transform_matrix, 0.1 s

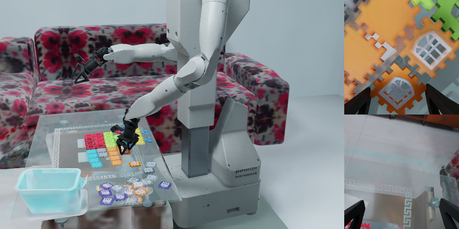R 598 -307 325, 80 -12 -59, -1 -98 18, 89. L 417 62 16, 17 -19 -97, -78 -62 -2, 63. Base. Camera 825 1866 882, -32 -88 -34, -94 35 0
right matrix: 0.606 -0.012 0.795 0.598 0.138 -0.983 -0.119 -0.307 0.783 0.182 -0.594 0.325; gripper: 0.089
left matrix: 0.597 -0.783 0.172 0.417 -0.760 -0.621 -0.192 0.062 0.258 -0.016 -0.966 0.016; gripper: 0.063
base: 0.000 0.000 0.000

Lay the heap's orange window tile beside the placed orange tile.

left matrix: 0.597 -0.784 0.171 0.417 -0.760 -0.621 -0.191 0.064 0.256 -0.016 -0.967 0.015; gripper: 0.078
base: 0.000 0.000 0.001
